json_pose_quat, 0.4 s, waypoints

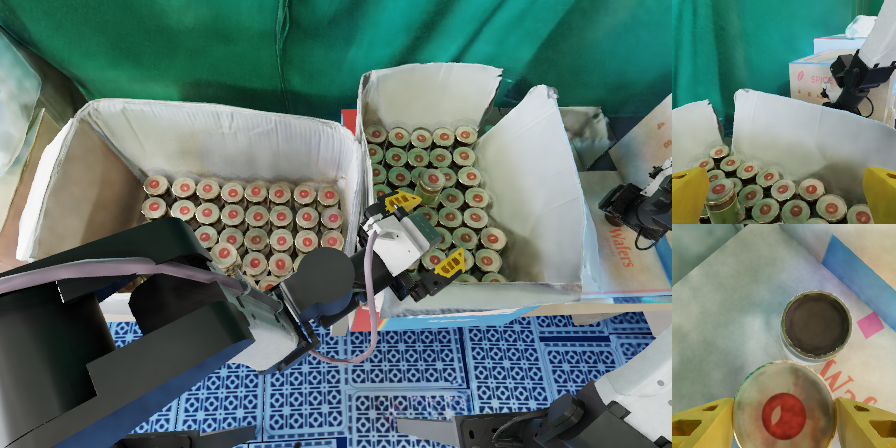R 394 -635 242, 46 -39 -80, -68 -74 -3, 48. L 261 -146 462, 52 -85 5, -85 -52 -6, 80. Camera 53 5 888, 46 -5 -89, -5 -100 3
{"right": {"position": [0.394, -0.635, 0.242], "rotation": [0.104, 0.882, -0.349, 0.300], "gripper": 0.048}, "left": {"position": [0.261, -0.146, 0.462], "rotation": [0.333, 0.591, -0.357, 0.642], "gripper": 0.080}}

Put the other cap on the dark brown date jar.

{"right": {"position": [0.399, -0.648, 0.246], "rotation": [0.125, 0.874, -0.358, 0.304], "gripper": 0.042}}
